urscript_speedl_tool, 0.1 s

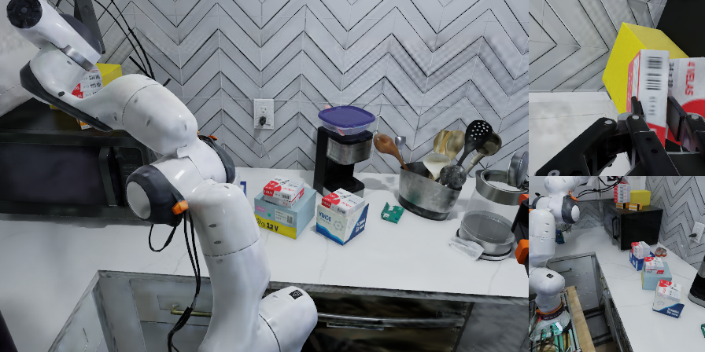R -516 282 1134, -15 45 88, 25 88 -40, 27. Camera 835, 0 51 86, 100 -1 0

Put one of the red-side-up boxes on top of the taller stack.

speedl(in_tool([0.004, -0.014, 0.001, 0.01, -0.01, 0.02]), a=5)
rq_move(254)
